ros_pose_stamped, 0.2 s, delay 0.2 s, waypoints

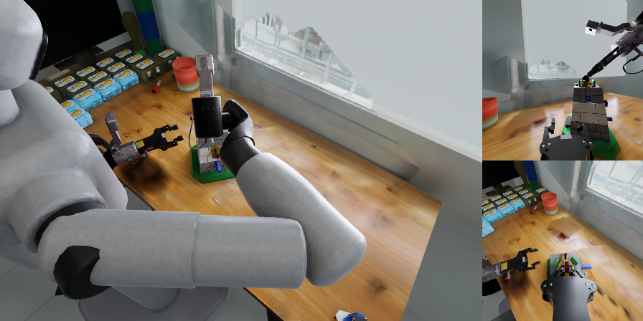R 410 19 220, 49 59 -64, 77 -64 0, 9. L 345 142 107, 93 -35 9, -35 -94 0, 51. Camera 49 -447 735, 45 43 -78, 69 -73 0
right_pose: {position: {x: 0.4098, y: 0.0189, z: 0.2197}, orientation: {x: -0.822, y: -0.384, z: -0.381, w: 0.180}}
right_gripper: {position: 0.0086}
left_pose: {position: {x: 0.3452, y: 0.1421, z: 0.1069}, orientation: {x: 0.664, y: -0.120, z: 0.726, w: 0.131}}
left_gripper: {position: 0.0514}

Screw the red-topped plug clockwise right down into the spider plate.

right_pose: {position: {x: 0.4081, y: 0.0193, z: 0.2190}, orientation: {x: -0.833, y: -0.358, z: -0.387, w: 0.168}}
right_gripper: {position: 0.0000}
left_pose: {position: {x: 0.3451, y: 0.1417, z: 0.1071}, orientation: {x: 0.664, y: -0.119, z: 0.726, w: 0.131}}
left_gripper: {position: 0.0520}
